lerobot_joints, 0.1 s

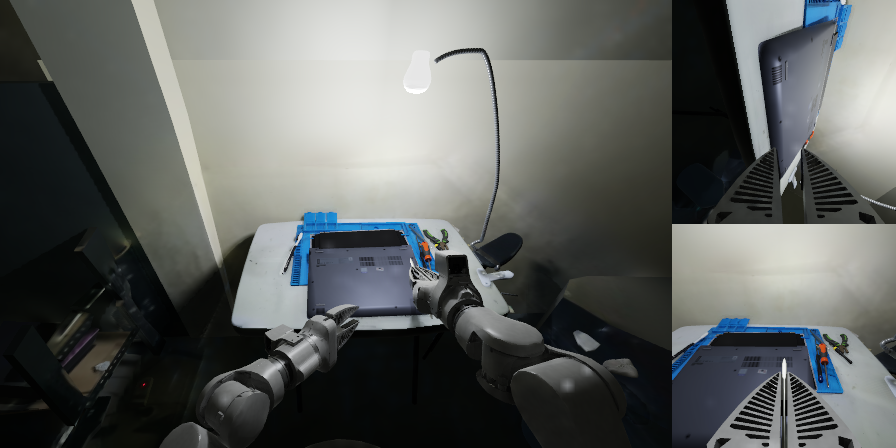R joints -74 -9 -6 -148 14 -59 -14, 530 -177 134, 89 6 -46, 7 -100 0, 4. L joints 83 -2 4 -123 -105 27 33, 454 -19 59, 73 -57 -38, 48 2 88, 29. Base. Camera 50 25 624, 81 0 -58, 0 -100 0
{"right_j1.pos": -74.1, "right_j2.pos": -8.8, "right_j3.pos": -5.7, "right_j4.pos": -147.8, "right_j5.pos": 14.4, "right_j6.pos": -59.2, "right_j7.pos": -14.3, "right_grip.pos": 4, "left_j1.pos": 83.1, "left_j2.pos": -1.6, "left_j3.pos": 4.4, "left_j4.pos": -123.4, "left_j5.pos": -105.2, "left_j6.pos": 26.8, "left_j7.pos": 32.7, "left_grip.pos": 24, "forward.pos": 0.0, "left.pos": 0.0, "turn_left.pos": 0.0}

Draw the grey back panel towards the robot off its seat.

{"right_j1.pos": -74.1, "right_j2.pos": -8.8, "right_j3.pos": -5.7, "right_j4.pos": -147.8, "right_j5.pos": 14.4, "right_j6.pos": -59.2, "right_j7.pos": -14.3, "right_grip.pos": 0, "left_j1.pos": 83.4, "left_j2.pos": -1.5, "left_j3.pos": 4.2, "left_j4.pos": -123.8, "left_j5.pos": -105.4, "left_j6.pos": 26.9, "left_j7.pos": 32.8, "left_grip.pos": 25, "forward.pos": -0.1, "left.pos": 0.0, "turn_left.pos": 0.0}
